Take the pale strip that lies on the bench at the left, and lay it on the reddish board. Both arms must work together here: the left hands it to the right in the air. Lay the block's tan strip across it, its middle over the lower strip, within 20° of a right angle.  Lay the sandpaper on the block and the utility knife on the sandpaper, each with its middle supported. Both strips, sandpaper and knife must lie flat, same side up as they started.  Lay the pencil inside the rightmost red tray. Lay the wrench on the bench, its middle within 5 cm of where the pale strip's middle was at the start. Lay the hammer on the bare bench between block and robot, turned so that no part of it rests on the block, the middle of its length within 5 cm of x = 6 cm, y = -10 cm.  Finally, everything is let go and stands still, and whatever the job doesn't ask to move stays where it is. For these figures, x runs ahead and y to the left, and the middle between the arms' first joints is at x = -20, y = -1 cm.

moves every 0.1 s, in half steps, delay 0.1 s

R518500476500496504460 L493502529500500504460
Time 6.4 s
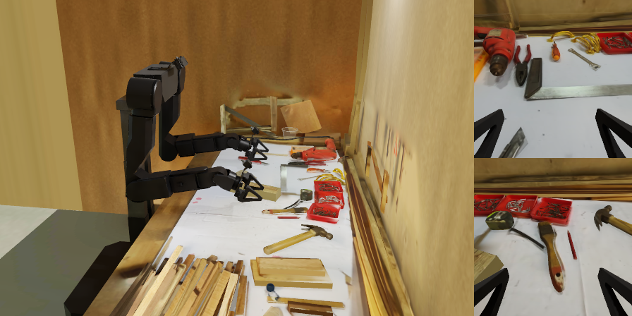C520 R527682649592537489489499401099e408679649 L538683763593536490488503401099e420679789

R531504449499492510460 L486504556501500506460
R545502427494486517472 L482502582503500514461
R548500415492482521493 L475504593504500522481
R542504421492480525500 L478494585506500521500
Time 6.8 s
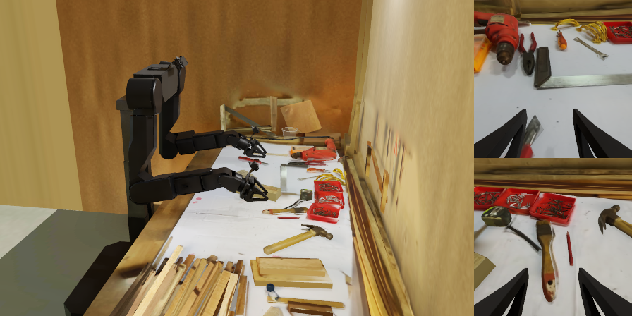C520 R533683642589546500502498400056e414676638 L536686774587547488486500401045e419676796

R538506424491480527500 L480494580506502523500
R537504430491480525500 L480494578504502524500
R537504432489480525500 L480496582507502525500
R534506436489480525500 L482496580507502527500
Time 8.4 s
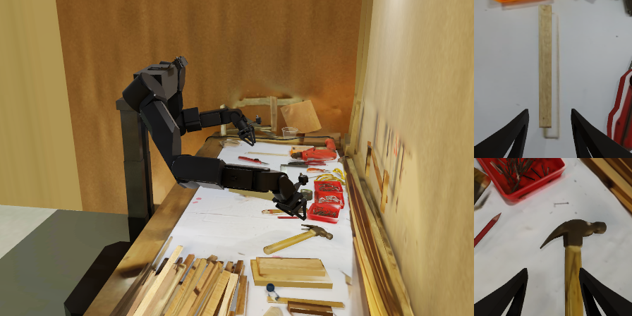C520 R558686606547587516557484419056e460637604 L524688819553584488479499402045e420656830

R507504469 L497500506
R503506474498502504500 L497500506
R504504476 L499500506
R506502477 L498502502
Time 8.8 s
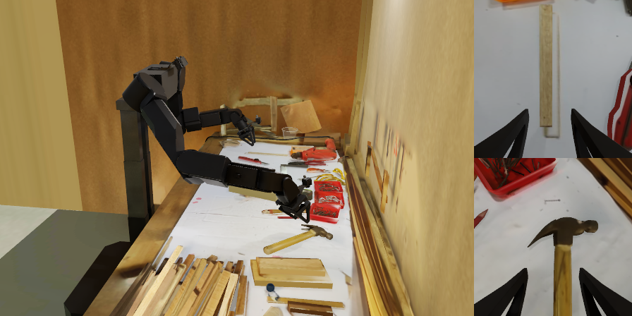C520 R560687603546587516558484420056e464633604 L524688819553584488479499402045e420656830

R506502477
R504502481
R501502488
R499500492
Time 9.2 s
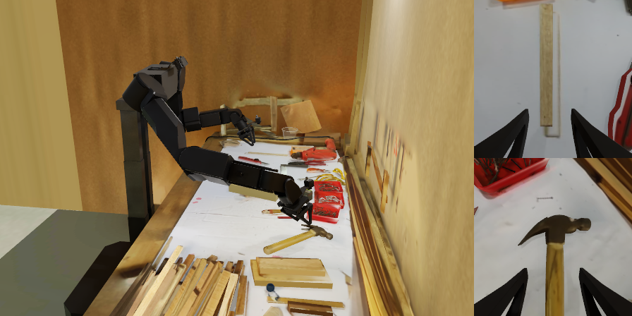C520 R560687600546587515557484420056e466630603 L523688819553584488479499402045e420656830

R499500494
R499500494
R499500494
R499498494
hold
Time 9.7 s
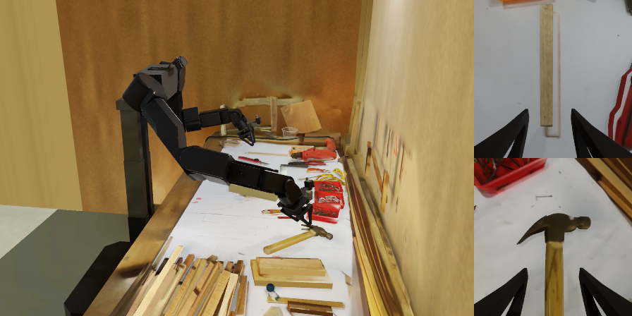C520 R560687600546588515557484419056e466630603 L523688819553584488479499402045e420656830

hold
hold
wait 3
R497518494
R497532486
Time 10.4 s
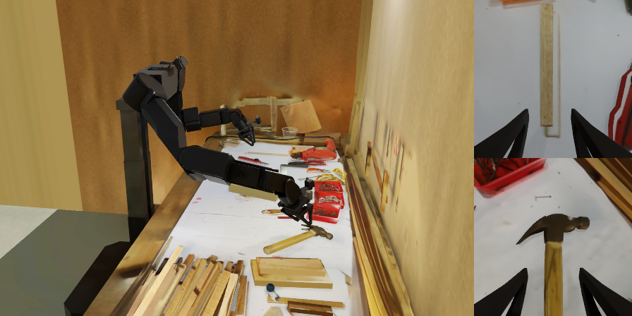C520 R561688600547587515557483420056e466629603 L523689819553584488479499402045e420656830

R492540483
R492534485
R497520494
R500516504
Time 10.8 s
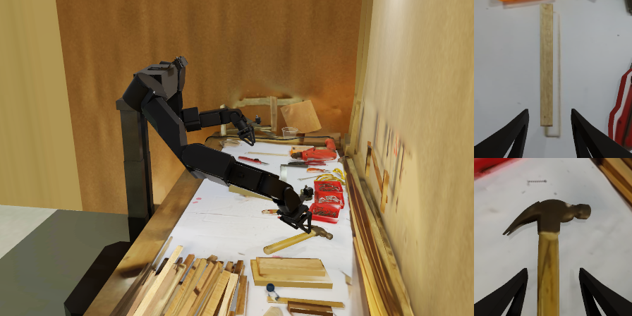C520 R559694595546588514557484419056e468628604 L523689819553584488479499402045e420656830

R503518508
R503520510
R501518508
R503514506
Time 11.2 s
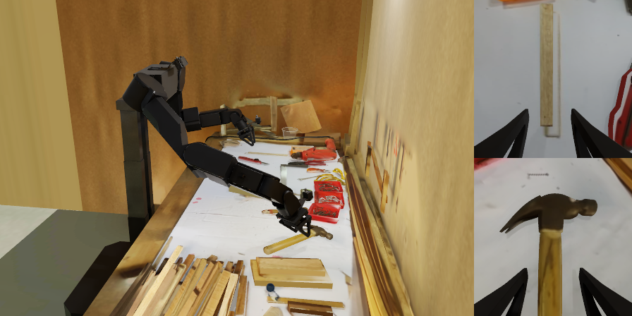C520 R559696596545588515557484420056e469627604 L523689819553584488479499402045e420656830

R503514506
R503516508
R503512508
R503506508
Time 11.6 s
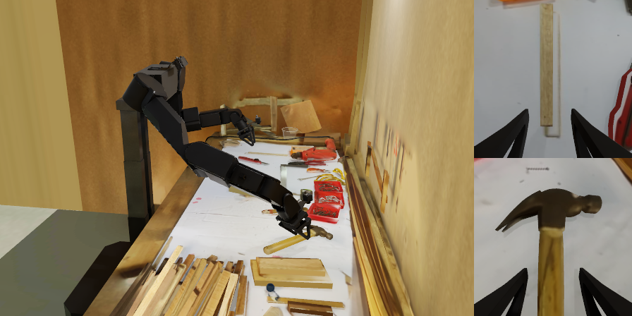C520 R559699596545588515557484420056e470627605 L523689819553584488479499402045e420656830

R505500508
R505500508
R505500508
R505500508
R503500508
R503500506
hold
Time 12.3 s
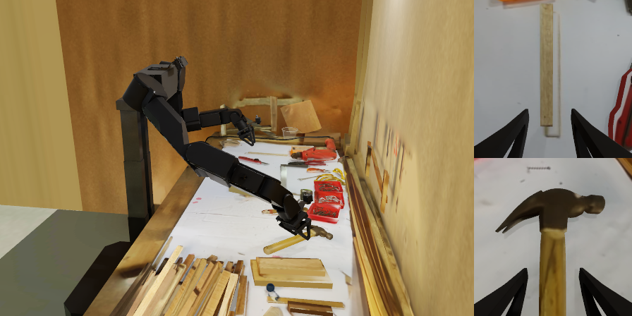C520 R559699596545588515557484420056e471627606 L523689819553584488479499402045e420656830

hold
R500500502500500500460
R500500502500500500460
R500502502500498500460
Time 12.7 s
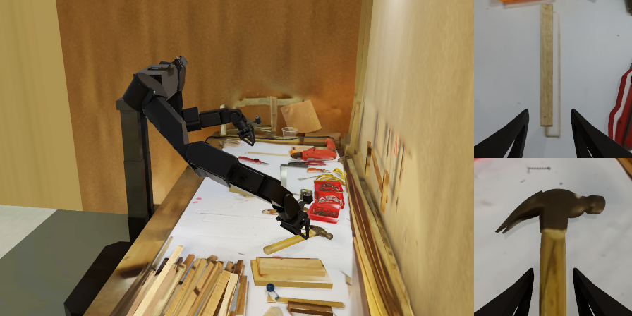C520 R559699596545588515557484420028e471627606 L523689819553584488479499402045e420656830

R500500502500498500472
R500500500500500502472
R500500500500500500472
R502480502
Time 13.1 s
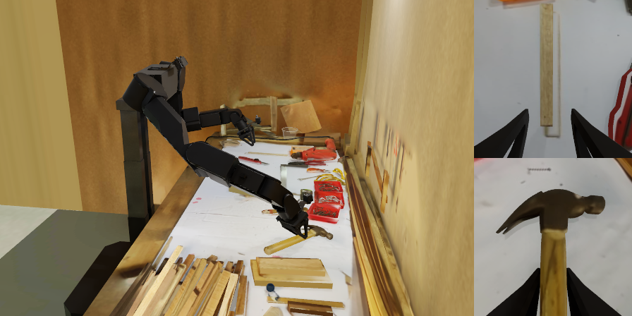C520 R559699597545588515558484420028e470627606 L523689819553584488480499402045e420656830

R500464502
R494440505
R484424506
R468424505499498492490
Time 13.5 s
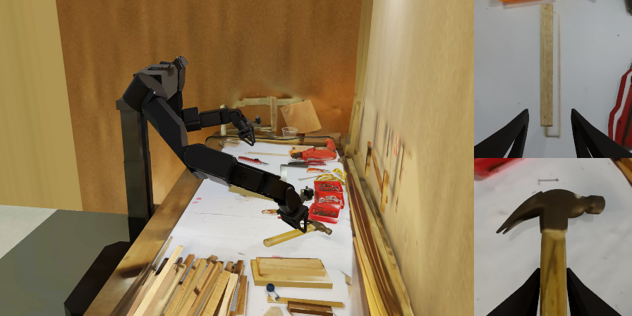C520 R557692601541590515558487420028e466631604 L523689819553584488480499402045e420656830

R461430516497494490490
R457444531497488490490
R452454537499486490490
R447464534499486492490
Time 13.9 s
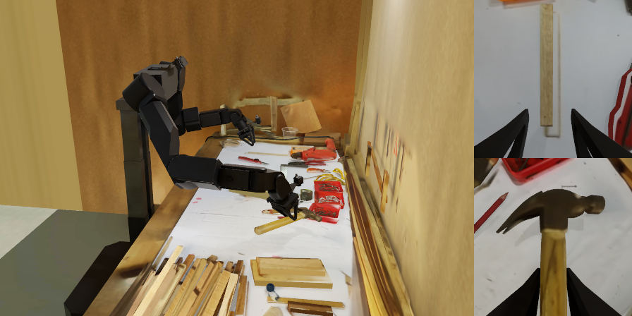C520 R547684609541589519564487424028e452639601 L523689819553584488480499402045e420656830

R441470530497484492490
R441474530497484494490
R439478532497484494490
R441480534497482494490
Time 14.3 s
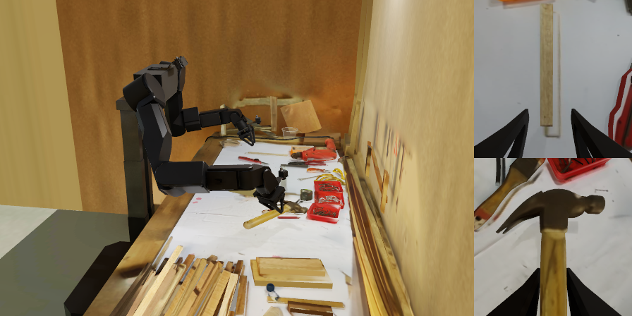C520 R535683617539589524571487431028e442644599 L523689819553584488480499402045e420656830

R439482534497482494490
R439480532497480494490
R439480534497480494490
R439482534497480494490
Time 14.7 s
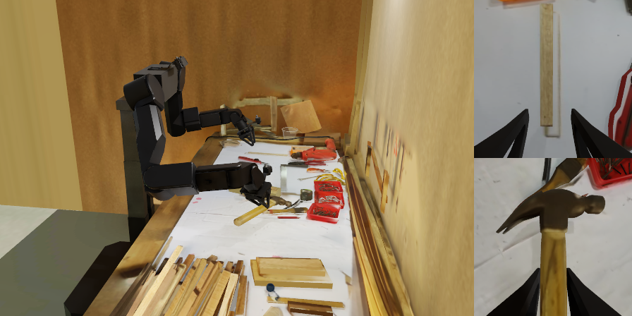C520 R525683625537589528579486440028e434645598 L523689819553584488480499402045e420656830

R440484538498480496490
R440484540498478496490
R442484542498478496490
R442486546500478496490
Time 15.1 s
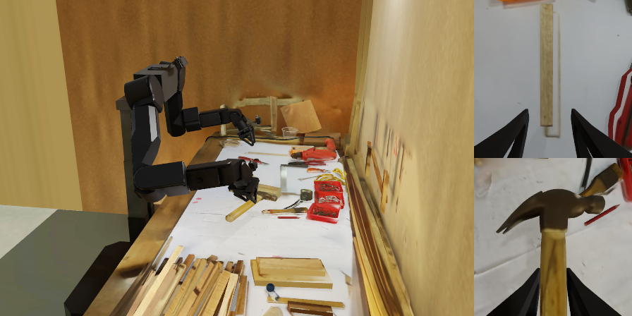C520 R514682634533588533586486451028e427645596 L523689819553584488480499402045e420656830

R443490552500476498490
R443492556500476498490
R447492556498476498490
R446494562498476498490
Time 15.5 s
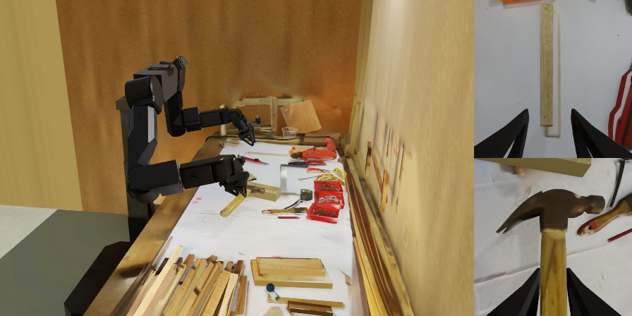C520 R504681645529588538592484465028e423646596 L523689819553584488480499402045e420656830

R448494566500476498490
R453494569500476498490
R453496571500476500490
R458496581504476500490
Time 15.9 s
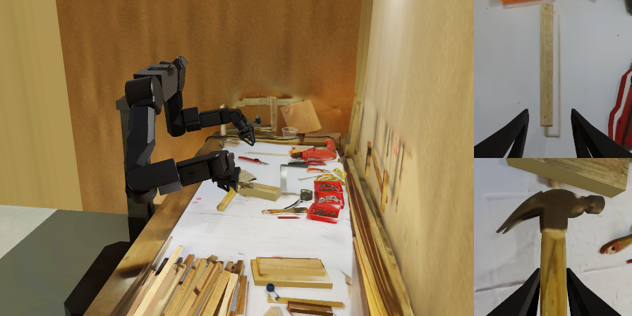C520 R497681655524589539596484477028e423647597 L523689819553584488480499402045e420656830

R460494582504478500490
R464492580504478500490e525504506
R466492582504478500490e531500505
R474490575500478496490
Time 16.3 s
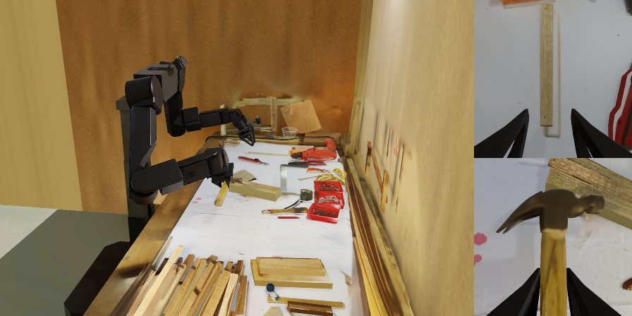C520 R488683672515589543599487493028e426650601 L523689819553584488480499402045e420656830

R479488574501482494490
R478492581503482494490
R476496579502482496490e542510520
R478504577502484496490e542508518
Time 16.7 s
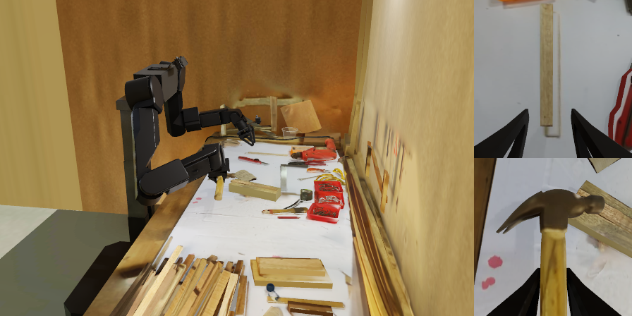C520 R484684684512588545599487500028e431654605 L523689819553584488480499402045e420656830

R477508569499484494490
R476522565504490498490
R479526554506494499490
R482528536e500514516
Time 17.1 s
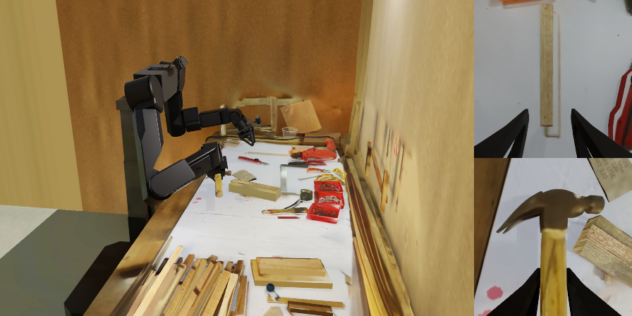C520 R482686696513588546598482507028e436657610 L523689819553584488480499402045e420656830

R482538516e494506505
R488536505
R492530501
R490526503
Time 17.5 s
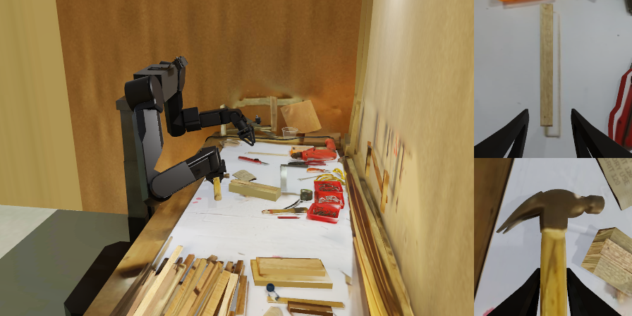C520 R481693698511588546598484507028e435659612 L523689819553584488480499402045e420656830

R490520505
R492520505
R494516505
R492516503
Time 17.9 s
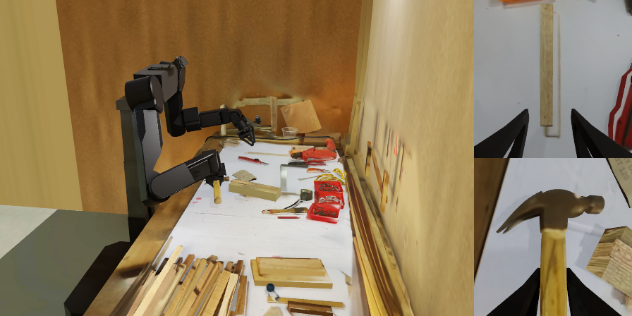C520 R480696698511588546598484507028e435660613 L523689819553584488480499402045e420656830

R492518503
R492516501
R492508503
R494502503
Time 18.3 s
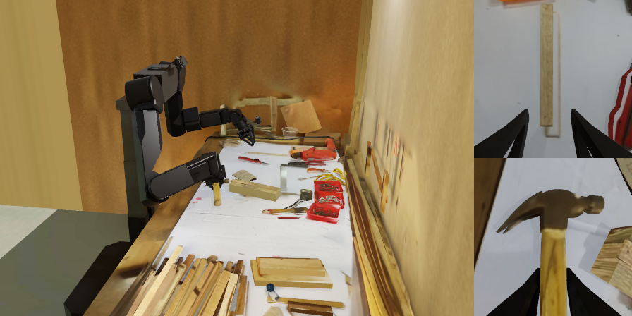C520 R480698698511588546598484507028e434660613 L523689819553584488480499402045e420656830

R492502503
R492502503
R494502503
R496500502
hold
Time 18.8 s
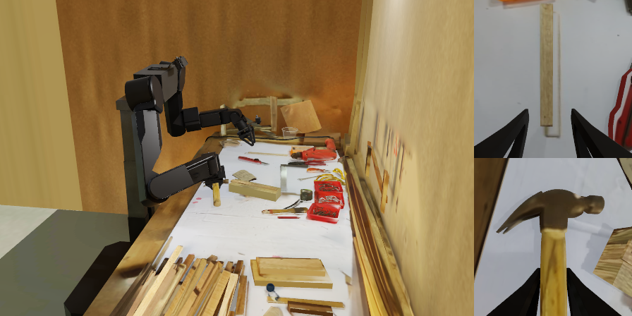C520 R480698699510588546599485507028e434661613 L523689819553584488480499402045e420656830

R498500500500500500524
R500500500500500498524
R500500500500500498522
hold
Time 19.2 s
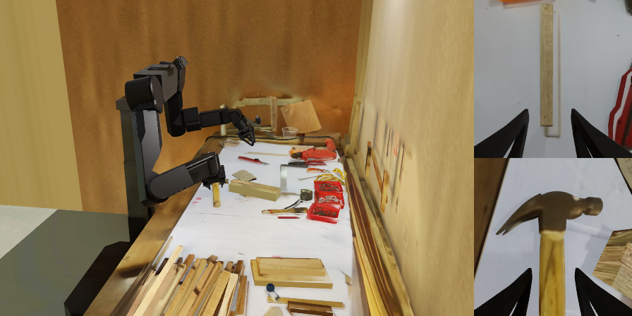C520 R480698699511588547598484507050e433661613 L523689819553584488480499402045e420656830

R498502496
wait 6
L508520503
L515536505
L515542509502496502500
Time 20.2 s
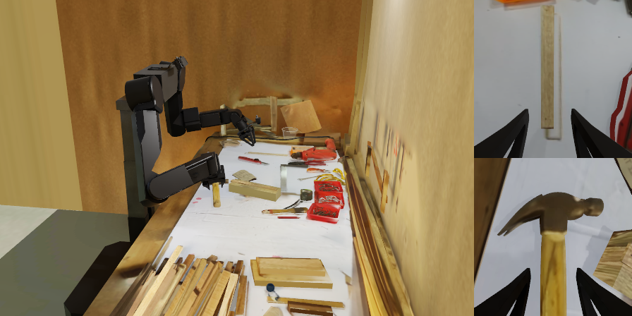C520 R479698699511588547598484507050e433661613 L524693821553584489480500402045e420656830

L516526502
L517518494
L513518493
L509520493
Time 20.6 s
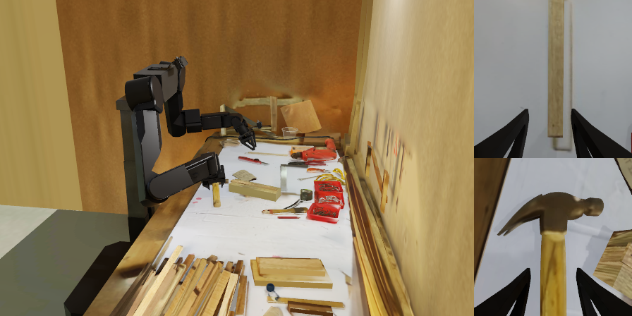C520 R479698699511588547598484507050e433661613 L525697822553584490482500402045e421657830

L511518493
L511512493
L511510491
L511512491
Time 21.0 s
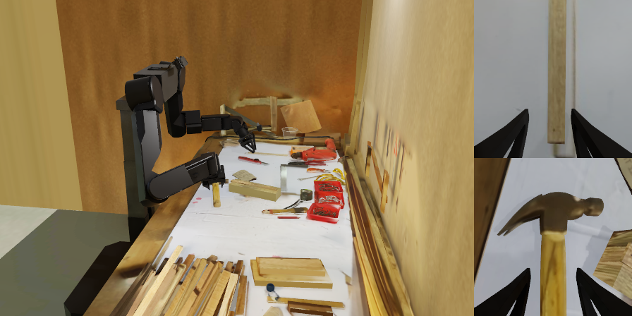C520 R479698699511588547598484507050e433661613 L525700822553584491482500402045e421657829

L509512491
L509506491
L509504493
L509504491
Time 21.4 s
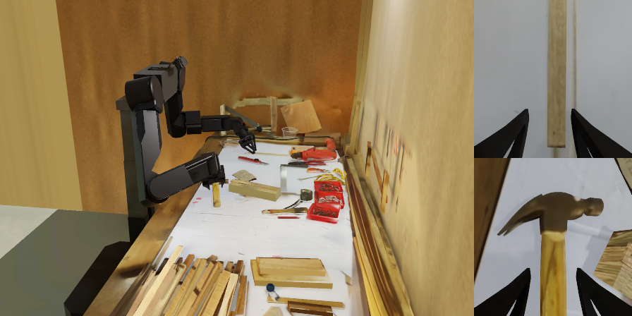C520 R479698699511588547598484507050e433661613 L525700822553584490481501402045e422657829

L509504491
L505506491
L503504494
L501504494
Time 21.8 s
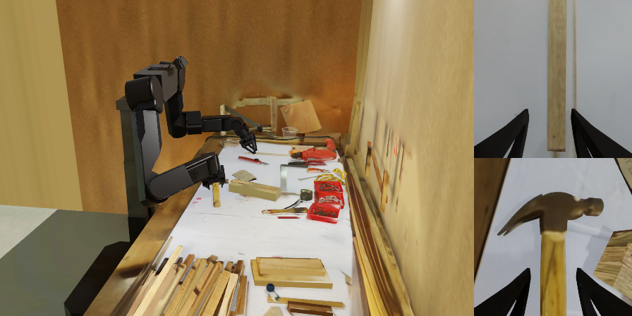C520 R479698699511588547598484507050e433661613 L526700822554584491481501402045e422658829

L501506494
L501504494
L501504494
L500504496
L500504496
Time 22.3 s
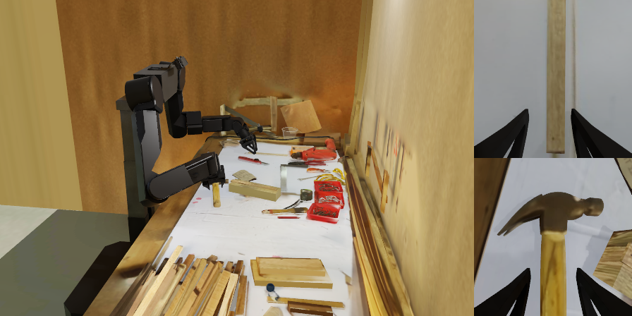C520 R479698699511588547598484507050e433661613 L527700822554584490481501402045e423658829

L498504496
L498504496
L498504496
L500504496
L500504496
L498504496
L498504496
L498504496
L498504496498502502460
L498504496498502502460
L496502504500498502469
L496496504500498500483
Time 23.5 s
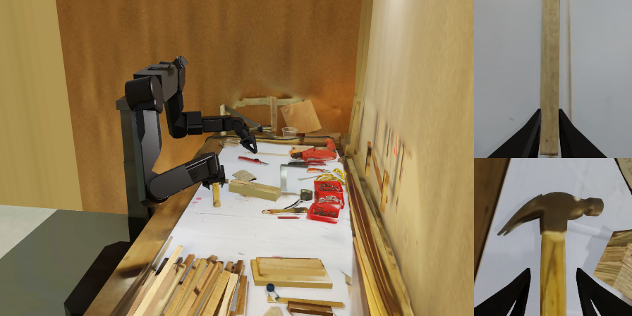C520 R479698699511588547598484507050e433661613 L527700821553584489480500402018e423658828

L494496505500498500483
L496496504500498500483
L498494504
L496494504
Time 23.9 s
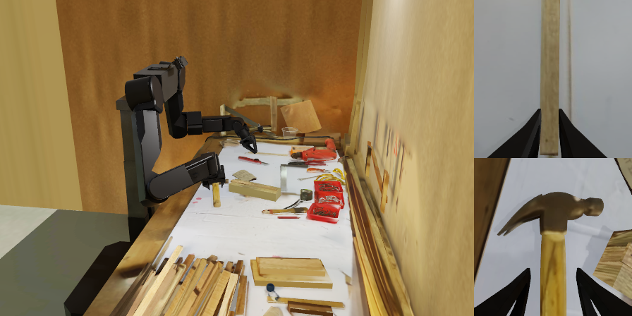C520 R479698699511588547598484507050e433661613 L527700821553584490481500402018e423658828

L496496504
L498494504
L498494504
L498496504
L498496502
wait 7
R500474500 L500482502
R500448500 L500464502
R506436501 L504438496500506498490
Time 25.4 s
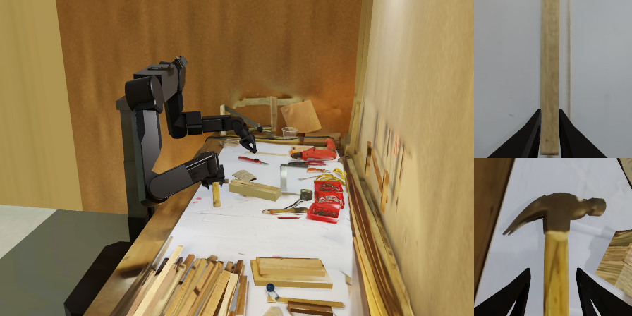C520 R477693700508588547599487508050e434660613 L525698819551585488481498402018e422657829

R516444496502500496500 L509420489502512496490
R523452492502502498500 L514412480505522493490
R525456487502502500500e540464474 L517416466503528494490
R536460482502502500500e545456467 L517432450501532494490
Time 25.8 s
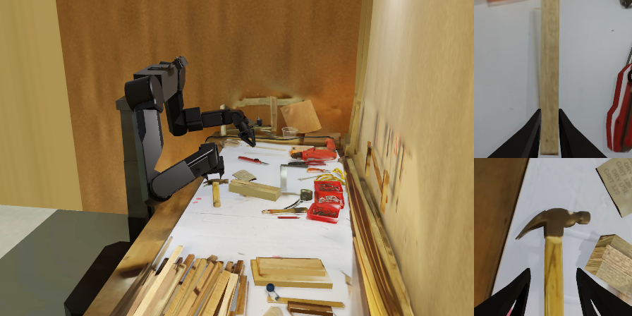C520 R480685699509587549599487505050e438658611 L524688816548586482469498405018e424655832

R540468476500500500500 L524436439501536492490
R536478482502502502500 L523452427501538494490
R540486480504504504500 L521460426503540494490e551466527
R549490471502506504500e528462475 L520470424501542494490e555464527
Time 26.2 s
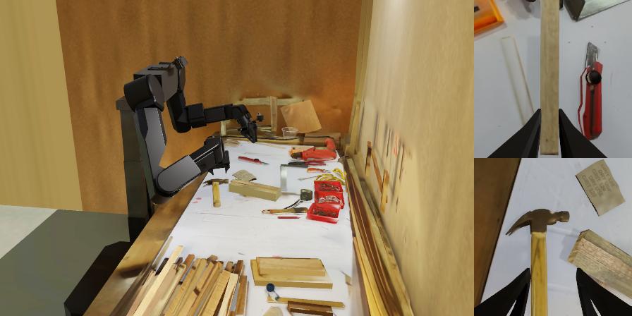C520 R485680697508585552599488505050e443652607 L525681802544584469447497415018e429651835

R553492466500508504500e530460475 L517476428504544496490
R555492464500508504500 L519480430502540496490
R546498473503506508500 L519488432502540498490
R549498473505506506500 L518492436500540498490
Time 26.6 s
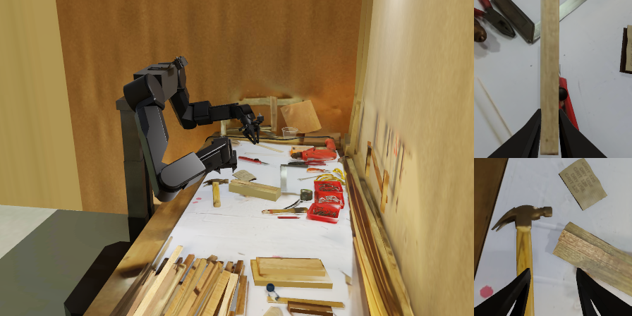C520 R492678693507583555600491501050e447647604 L526678787534584458423499436018e440647837

R555496468502508504500 L520492436500538498490e570476501
R551498469503510506500 L518494436500538500490e574476496
R555494468504510504500 L516494438504540500490
R557494468504508504500 L522492439502536498490
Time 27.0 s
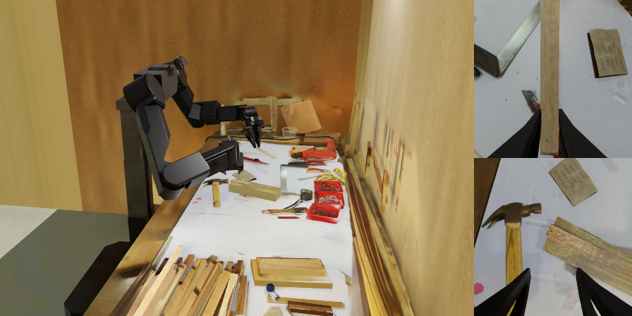C520 R499678690506581558600494498050e449645604 L527678774521584451408500461018e452645835

R559494468504508504500 L519492430500538498490
R559492470504510504500 L516496418498538500490e581486468
R557492472504510504500 L518494420498534500490e583478467
R558492478504508504500 L517494430500532500490
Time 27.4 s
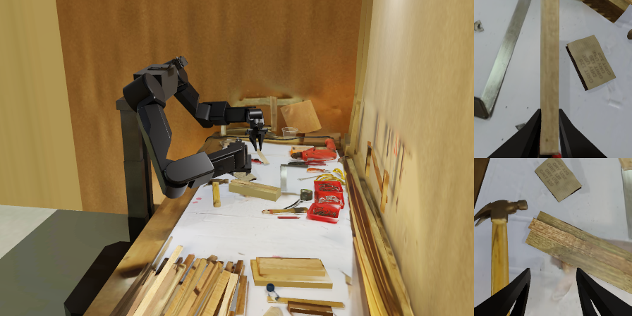C520 R507678685505580560600497495050e452643604 L528678760507584447401500487018e465644829

R560492480504508504500 L514494424498532500490
R561492488506508503500 L514496420500528500490
R558494496506506503500 L514492422500526500490e570480453
R559496504506506501500 L514490422500516498490e558482460
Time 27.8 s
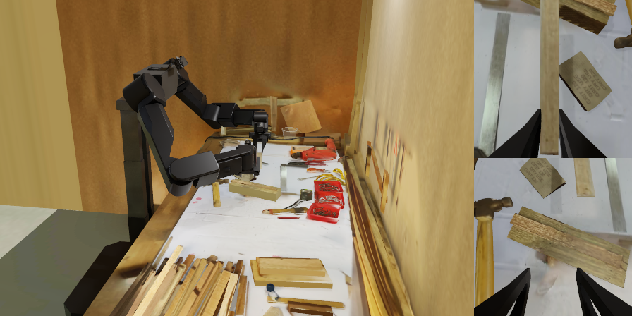C520 R515678682505578562600500492050e456641605 L528678744495584446400499508018e476643822

R555496510504506502500 L513492432
R539496508 L507494453
R529496509 L504494459
R523500512 L510492465
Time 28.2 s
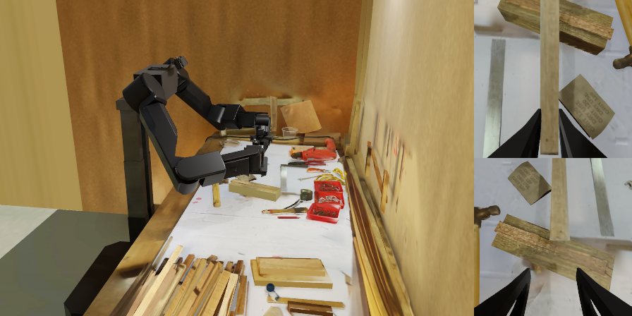C520 R521678685506577564599501490050e461642609 L528679734493584446400498509018e483643815

R524500518 L508488457e526486483
R524496518 L508486461e529480487
R521496510 L508486479501504494490
R517498510 L508486483
